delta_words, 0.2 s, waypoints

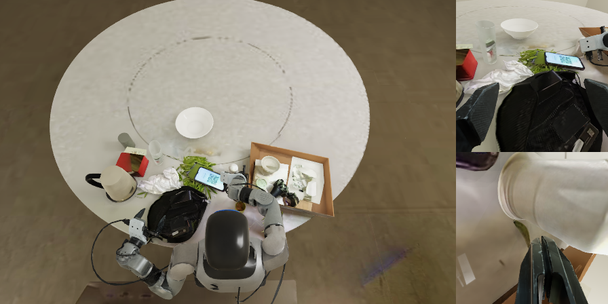R 72 1114 489, 19 72 67, 6 -69 72, 0. L -282 965 250, 35 24 91, 94 -4 -35, 82. Camera 1140, 0 88 48, 100 0 0

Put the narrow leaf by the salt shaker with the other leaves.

R up 4 away 2 tipaway 0 L right 0 tipaway 0
